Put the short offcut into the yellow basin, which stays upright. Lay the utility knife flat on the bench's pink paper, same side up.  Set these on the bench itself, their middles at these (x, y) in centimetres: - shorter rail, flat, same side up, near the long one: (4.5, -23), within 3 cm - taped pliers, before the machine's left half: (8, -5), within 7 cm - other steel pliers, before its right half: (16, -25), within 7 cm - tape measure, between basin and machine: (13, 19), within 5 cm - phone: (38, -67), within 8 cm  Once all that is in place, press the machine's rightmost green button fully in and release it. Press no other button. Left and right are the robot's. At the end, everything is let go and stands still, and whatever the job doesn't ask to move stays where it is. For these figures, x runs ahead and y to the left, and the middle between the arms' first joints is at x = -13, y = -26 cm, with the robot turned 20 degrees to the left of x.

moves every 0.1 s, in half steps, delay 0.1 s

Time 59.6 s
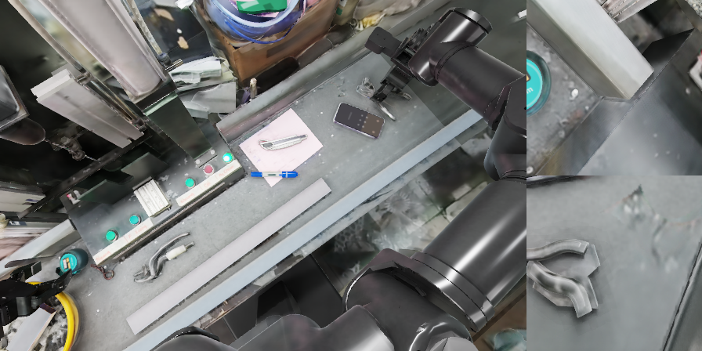C579 R590685357492599506558499582060e591586280 L369668227511588547598499479076e379588127

R501526498 L538458436488544506531
R502514501500500497460 L555488409484554508523
R502504501500500497460 L562496399483560510507
R499500502501500498463 L558504409484552508500
R500500500500500500480 L546504427488542509500
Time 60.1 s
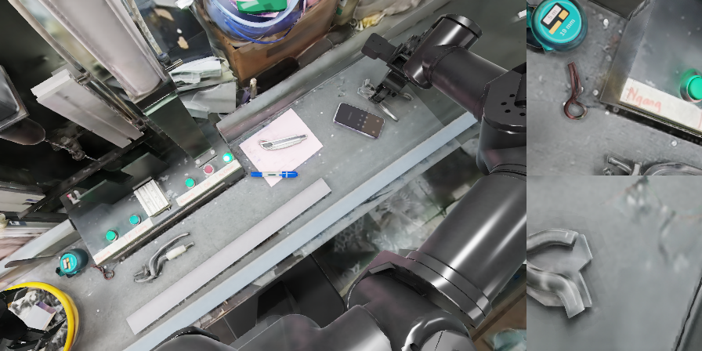C579 R590689357493600506558499582034e588587282 L379660208521594528580500440108e388595114

R500500500500500500480 L524502461494522505500
R500500500500500500480 L510500487
R500488500
R500478500
R498454503
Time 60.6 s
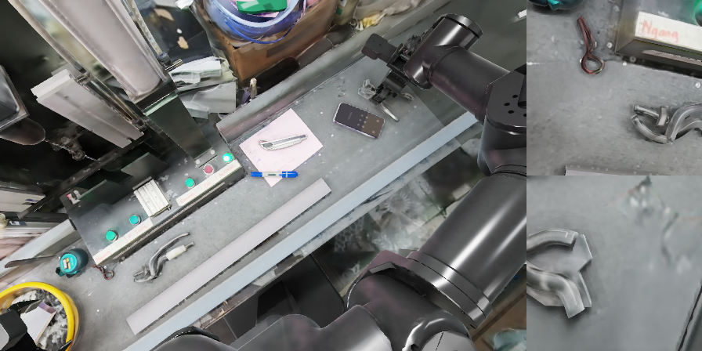C579 R590688356494600506558499582034e589587281 L383661200522595521571500429108e392596109

R495436506
R493442510
R490456510
R494476505
R495488506
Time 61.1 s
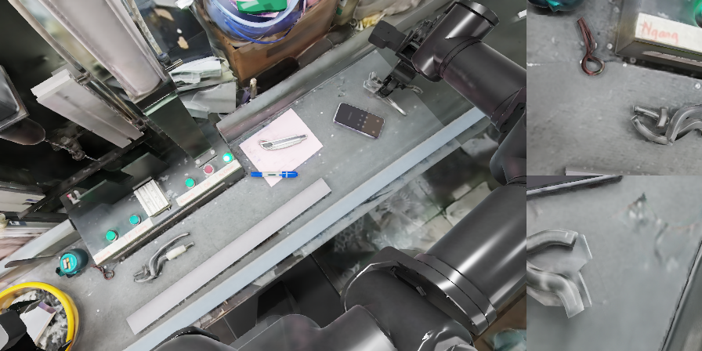C579 R590678356494600505558499582034e593585278 L383661201521595521571500429108e392596109

R498496503
R498496503
R498496503
R498496503
hold
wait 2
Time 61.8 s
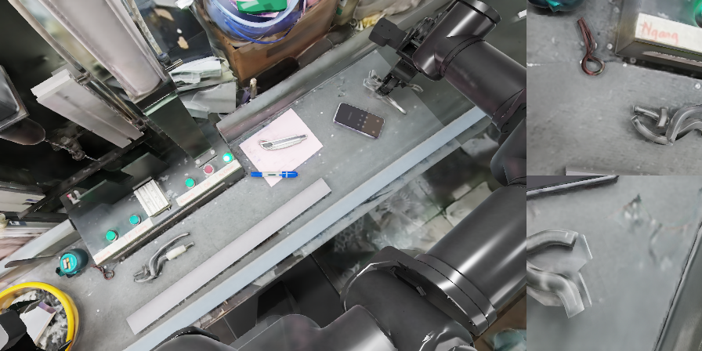C579 R590677357493600506558499582034e594585277 L383661201521595521571500429108e392596109

hold
R484500485500496500490
R467500471500490500490
R431500446502482501490
R406498428502476501490
R388498416500470503490
R389498418500470503490
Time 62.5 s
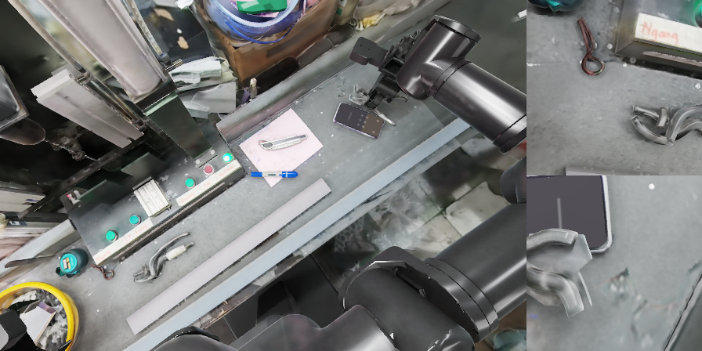C579 R576677344494600505546499589034e600588270 L383661201521595521571500429108e392596109

R390500413500470503490
R393500413502470501490
R391500412500470500490
R392500410499470502490
R394500411500470500490
